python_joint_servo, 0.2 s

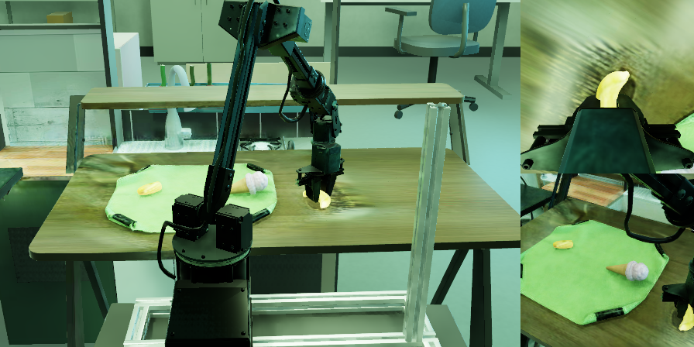R joints -30 25 13 1 50 119, 302 -173 16, 2 0 -100, -50 86 -1, 18. Camera -663 -38 445, 93 -3 -38, -3 -100 0
arm.servo_j([-0.524, 0.441, 0.236, 0.014, 0.877, 2.072])
arm.gripper.move(0.018)

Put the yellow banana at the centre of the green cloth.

arm.servo_j([-0.500, 0.352, 0.216, 0.012, 0.991, 2.073])
arm.gripper.move(0.000)
